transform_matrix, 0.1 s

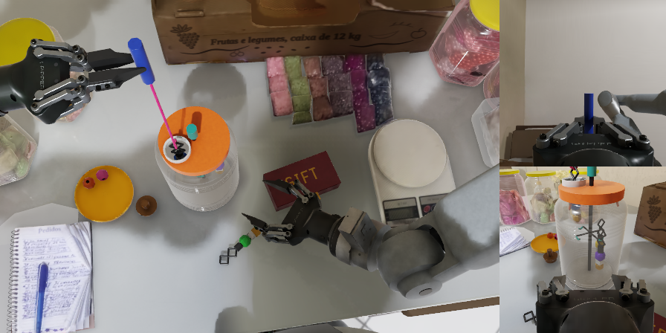R 331 1 115, 59 66 -47, 75 -67 0, 69. L 397 126 505, -3 -99 12, -100 3 0, 14. Camera 100 53 980, 32 -6 -95, -17 -99 0
right matrix: 0.315 0.746 0.586 0.331 0.347 -0.666 0.661 0.001 0.883 -0.005 -0.469 0.115; gripper: 0.069
left matrix: -0.001 -1.000 -0.029 0.397 0.118 0.028 -0.993 0.126 0.993 -0.004 0.118 0.505; gripper: 0.014

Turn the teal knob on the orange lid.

right matrix: 0.315 0.746 0.586 0.331 0.348 -0.665 0.660 0.001 0.883 -0.004 -0.469 0.115; gripper: 0.070
left matrix: 0.011 -1.000 -0.029 0.394 0.113 0.030 -0.993 0.127 0.994 0.008 0.113 0.477; gripper: 0.000
